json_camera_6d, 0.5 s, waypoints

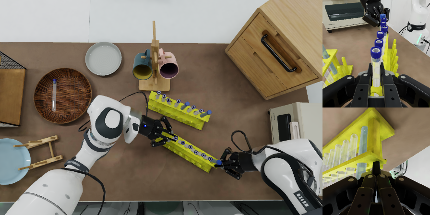R 241 247 769, -64 34 69, 33 93 -15, 0. L 52 127 751, 85 41 34, -38 91 -16, 15. Camera 897, 2 -16 -99
{"right": {"position": [0.241, 0.247, 0.769], "rotation": [0.693, -0.134, 0.708, 0.334, 0.930, -0.150], "gripper": 0.000}, "left": {"position": [0.052, 0.127, 0.751], "rotation": [0.375, -0.004, -0.927, -0.377, 0.913, -0.157], "gripper": 0.015}}

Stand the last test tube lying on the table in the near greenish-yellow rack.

{"right": {"position": [0.244, 0.255, 0.780], "rotation": [0.698, -0.144, 0.701, 0.344, 0.927, -0.152], "gripper": 0.000}, "left": {"position": [0.051, 0.130, 0.764], "rotation": [0.410, 0.009, -0.912, -0.368, 0.917, -0.156], "gripper": 0.000}}
